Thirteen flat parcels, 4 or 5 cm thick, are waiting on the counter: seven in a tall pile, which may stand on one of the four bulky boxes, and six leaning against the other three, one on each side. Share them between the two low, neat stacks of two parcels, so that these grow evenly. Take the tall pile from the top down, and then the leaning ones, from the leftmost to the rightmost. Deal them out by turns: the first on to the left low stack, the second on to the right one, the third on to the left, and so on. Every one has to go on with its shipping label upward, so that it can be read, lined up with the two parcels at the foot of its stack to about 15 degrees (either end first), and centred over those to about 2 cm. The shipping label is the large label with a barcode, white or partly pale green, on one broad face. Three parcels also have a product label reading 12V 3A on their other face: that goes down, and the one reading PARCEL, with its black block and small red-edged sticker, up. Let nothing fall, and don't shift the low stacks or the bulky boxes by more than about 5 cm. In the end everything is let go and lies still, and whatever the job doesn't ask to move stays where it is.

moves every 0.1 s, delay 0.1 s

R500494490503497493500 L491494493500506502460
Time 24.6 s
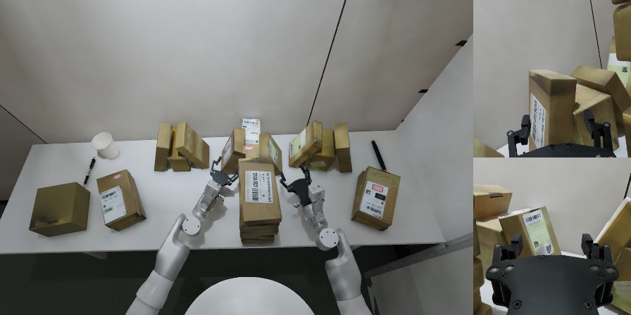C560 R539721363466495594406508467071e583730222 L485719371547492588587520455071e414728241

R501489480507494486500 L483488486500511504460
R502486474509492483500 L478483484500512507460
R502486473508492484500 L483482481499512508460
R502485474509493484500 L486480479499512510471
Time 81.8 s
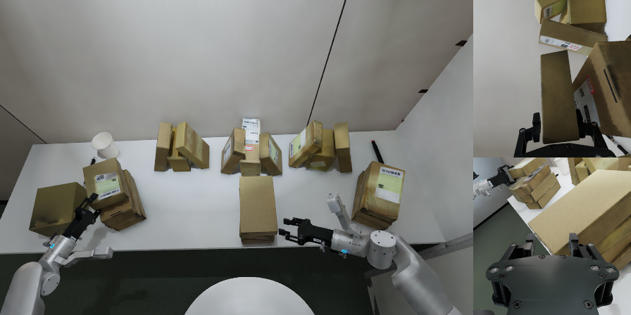C560 R527707306410527535456448426053e624685214 L376708332532513594495599488045e377676197

R512507500487511510518 L498510500
R510506500487511510505 L498504500496500501514
R509506500487510511500 L499500500491500503512
R509506500487510511500 L501498499486500505522
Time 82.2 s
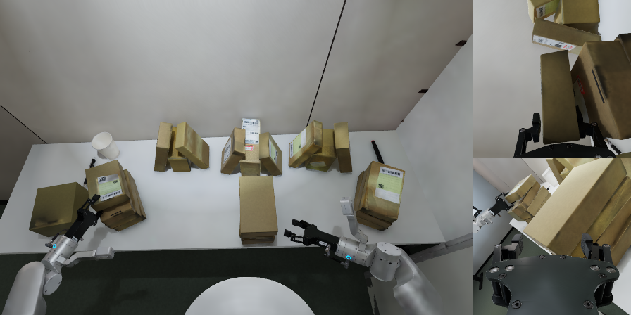C560 R531709306412521544456429445070e620691204 L376710332532519593494598482054e376676197

R509506501488510511500 L502498498483501506514
R507506501488510512500 L500499491489501505509
R507506501488510512500 L498501485495500503500e507510488
R506506501488509513500 L495506476497499501500e512515481
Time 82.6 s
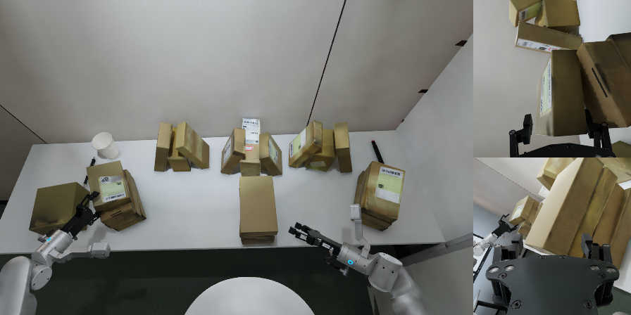C560 R535712307417514553463414465070e615695197 L376710329530536588487593466067e377674195

R506506501489509513500 L496500475
R506509500489509513500 L494492475502500499500
R506509500489509514500 L492485476505500498500
R506509500489509514500 L504490483504502498460
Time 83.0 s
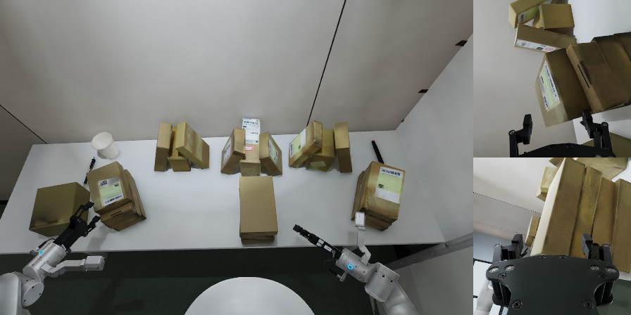C560 R537714307422507562478404483070e610698191 L374706320531532590489595470068e382679188

R506509499489508513500 L519499489501505499460e508509492
R506510498490508513500 L527502492500508499460e506509495
R506510497491508513500e482508483 L527502492501507498463
R504507498494505509500e486506488 L530505493501508498475
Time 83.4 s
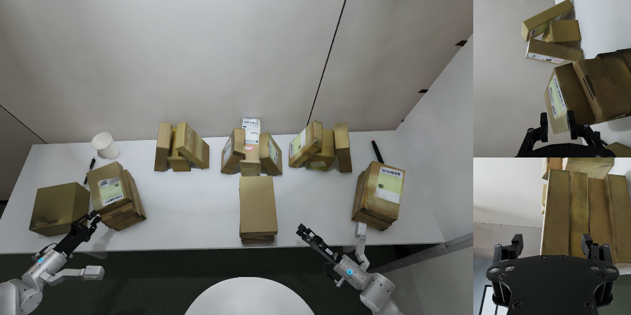C560 R540718307429502570496400498070e606700185 L383704316540528587489596474011e384681185

R501503499497502504500 L535507493501510498490
R500502500 L534507493501510498500
L534508494502510497500
L535509495502511497500
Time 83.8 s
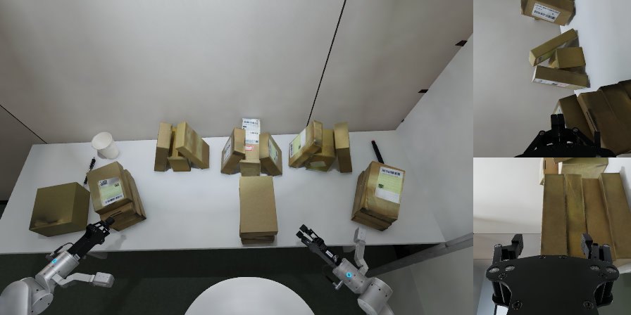C560 R540719307430501572499400501070e603701183 L397705314552524582489597479000e385683185

L536510495501512497500
L537511497501512497500
L537512497502512497500
L536512497502512497500
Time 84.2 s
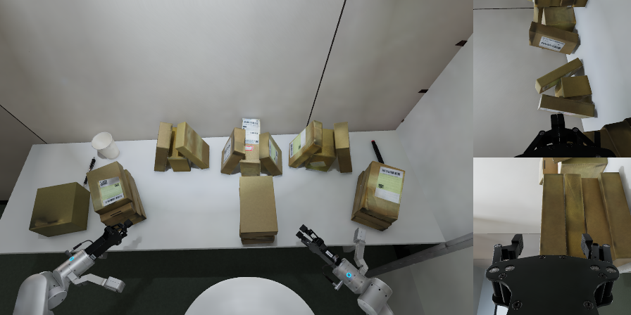C560 R540719306430501571499400501070e603701183 L412709312567518572490598484000e384686189

L535512498501512497500
L534513499501512497500e489500519
L533513499501512498500e488497521
L534514499500512499500
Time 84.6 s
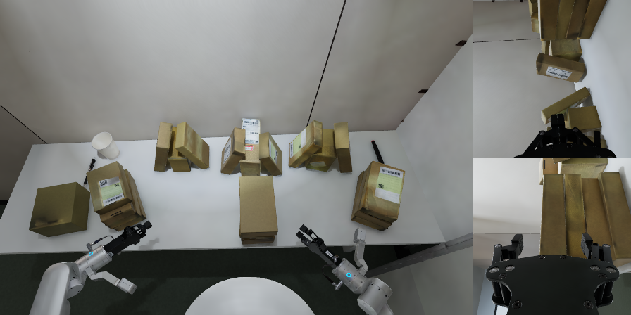C560 R540719307430501572499400501070e603701183 L424711312577513562492599489000e381688194

L535513499501512499500
L535512499501512499500
L535511500500512501500e485488530
L536510499500512502500e483480534
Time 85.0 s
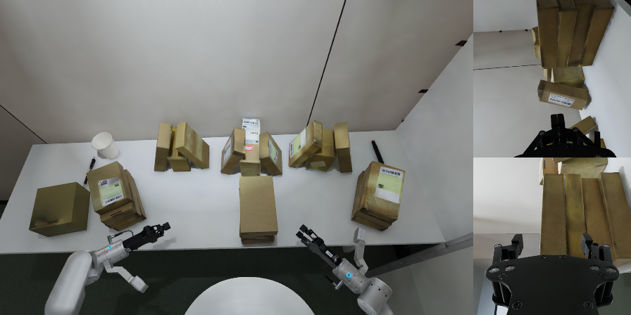C560 R540719307430501572499400501070e603701183 L441715312588510547493599493000e377687206

L536511498499512503500
L536509497498511504500
L536504497499510506500
L537503496499510506500
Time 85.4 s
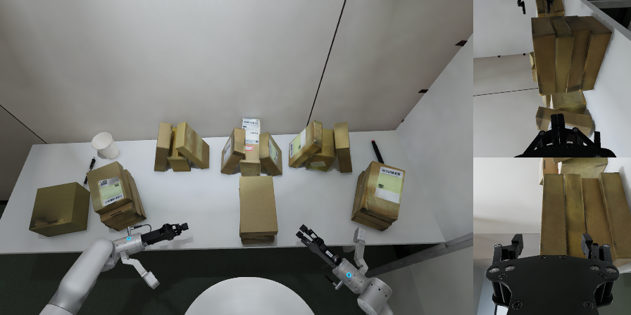C560 R540719307430501572499400501070e603701183 L455718311593515533486599493000e372681218

L537500496497509508500
L537497497496508509500
L534495496497508509500
Re496502497 L530495497496507509500
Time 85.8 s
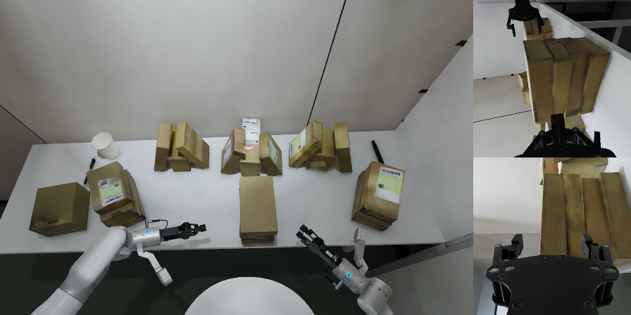C560 R540719307430501572499400501070e603701183 L470718309594528521473596490000e372682227

Re496502497 L526496498495505509500
L522496499496503507500
L517498498497503505500
L514500499497502505500
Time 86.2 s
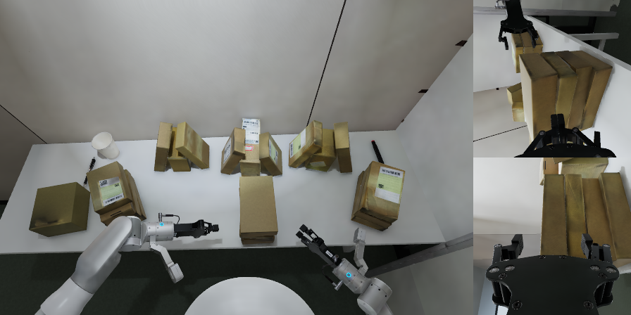C560 R540719307430501572499400501070e602702183 L478716308591539514463592485000e374687234

L512501500496501505500
L510501499496501504500
L508502500497501503500
L508502500497501503500
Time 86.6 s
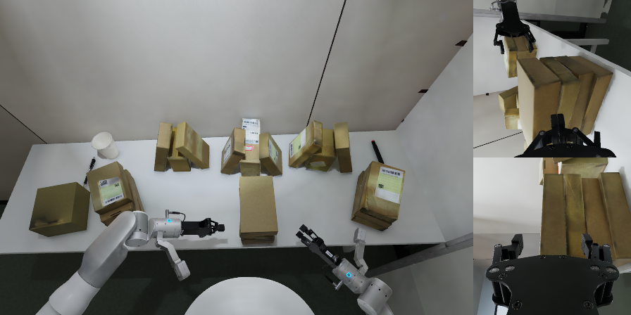C560 R540719307430501572499400501070e602702183 L482716308589545511457588481000e376690238

L508502500496501503500
L507502500497501504500
L505503500498501503500
L502502500
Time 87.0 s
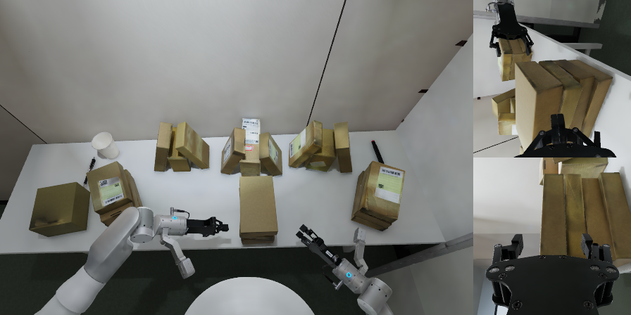C560 R540719307430501572499400501070e602702183 L485716308587549508454586478000e378692242

L500503500
L499504500
L499504500
L499504500
L499503500
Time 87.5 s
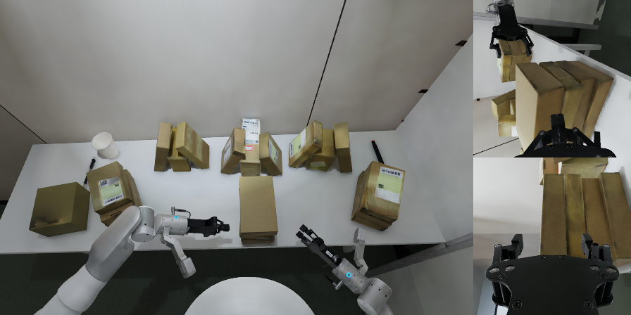C560 R540719307430501572499400501070e602702183 L485716308587549507453586478000e378692243

hold
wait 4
L512505501
L523510501
L525505500
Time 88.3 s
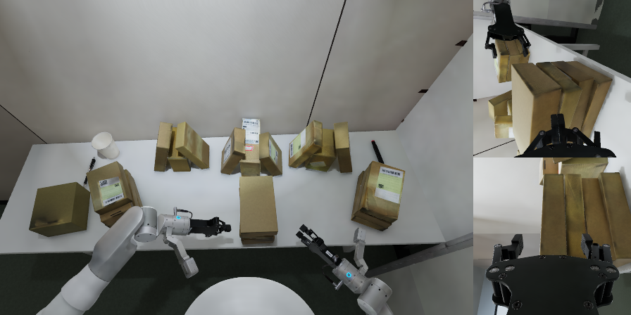C560 R540719307430501572499400501070e602702183 L490720309586550507453585478000e380695244

L521499498
L520497498
L520497497
L520497497
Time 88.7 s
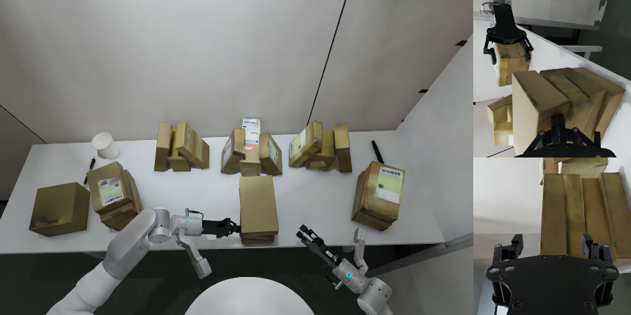C560 R540719307430501572499400501070e602702183 L497720308586550507453585477000e384700248

L520497497
L521497497
L521496497
L520496497
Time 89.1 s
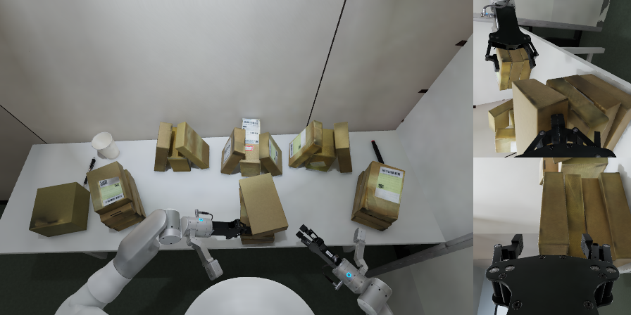C560 R540719307430501572499400501070e602702183 L505720307586550507453585477000e388704251

L520497497
L503495498
L486492499
L485494501
